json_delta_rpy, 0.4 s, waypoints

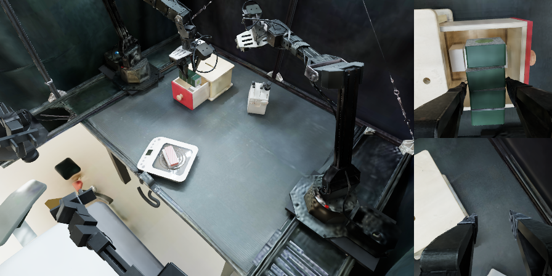R 300 91 192, 33 60 -73, 88 -47 1, 31. L 76 191 138, -1 -13 -99, -100 -2 1, 37. Camera -522 -440 794, 47 42 -77, 68 -74 1

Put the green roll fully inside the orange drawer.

{"right": {"position": {"x": 0.0, "y": 0.0, "z": -0.1}, "rotation": {"roll": -0.1, "pitch": 0.1, "yaw": 0.0}}, "left": {"position": {"x": 0.2, "y": -0.8, "z": -42.1}, "rotation": {"roll": 0.5, "pitch": -0.7, "yaw": -0.5}, "grip": 0.42}}
